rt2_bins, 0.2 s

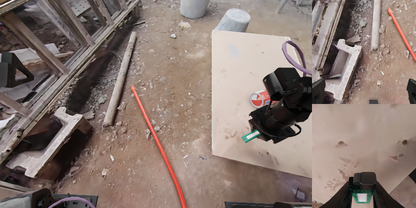R 244 -323 72, 0 -10 -99, -90 -43 4, 22. L 276 362 300, 47 2 -88, 1 -100 -1, 90. Camera 65 6 553, 51 3 -86, 4 -100 -2

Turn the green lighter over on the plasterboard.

0 128 127 125 151 139 128 255 128 128 128 128 128 128 0
